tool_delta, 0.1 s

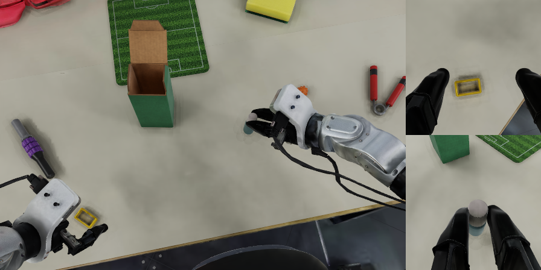R 93 606 256, -77 50 39, 46 3 89, 18. L -192 599 89, 42 79 45, 75 -3 -66, 62. Camera 672, 0 94 35, 100 0 0

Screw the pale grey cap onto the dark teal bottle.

R494506500497500500482 L488496493503496495501
